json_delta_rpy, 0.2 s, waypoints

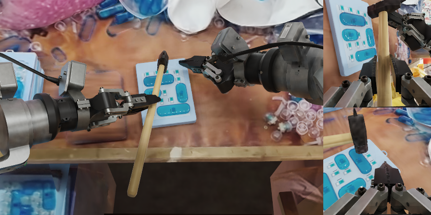R 709 -20 37, 39 75 -53, 88 -47 -1, 0. L 614 35 70, 36 -81 -47, -3 -51 86, 16. Camera 302 9 708, 43 1 -90, 0 -100 -1

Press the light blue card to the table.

{"right": {"position": {"x": -5.4, "y": -13.3, "z": 20.4}, "rotation": {"roll": -0.5, "pitch": -0.3, "yaw": -0.1}, "grip": 0.15}, "left": {"position": {"x": 6.4, "y": 12.2, "z": 7.9}, "rotation": {"roll": 8.4, "pitch": -1.9, "yaw": 0.4}, "grip": 0.00}}
